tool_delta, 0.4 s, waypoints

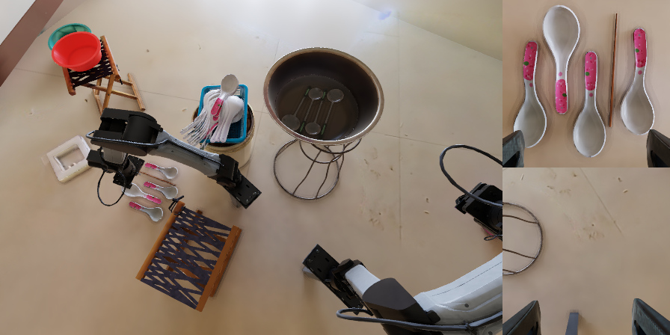R 487 501 92, 31 90 31, 73 -2 -68, 59. L -502 925 313, -26 96 9, 32 -1 95, 80. Camera 1169, 0 94 35, 100 0 0

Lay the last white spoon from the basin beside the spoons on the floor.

R500500499500500500501 L504501496501501501501
